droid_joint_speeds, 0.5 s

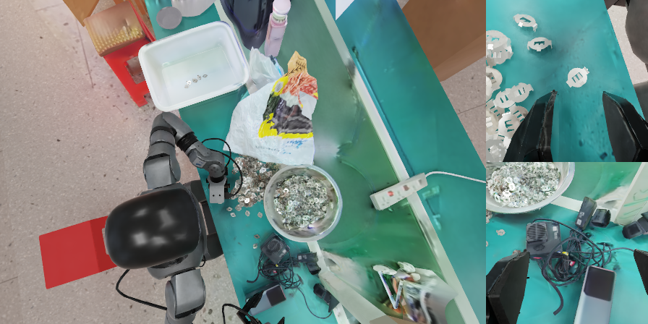R joints 22 -39 -71 -49 27 73 73, 166 -277 212, 74 32 -59, 40 -92 -1, 80. L joints -11 64 -45 -46 3 36 -51, 97 59 32, -16 -55 -82, -97 24 2, 31. Camera 173 9 875, 5 17 -98, 96 -29 0

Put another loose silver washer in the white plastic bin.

[0.00, 0.00, 0.00, 0.00, 0.00, 0.00, 0.00, 0.00, -0.03, -0.13, -0.15, 0.08, 0.12, 0.04, 0.04, 0.61]
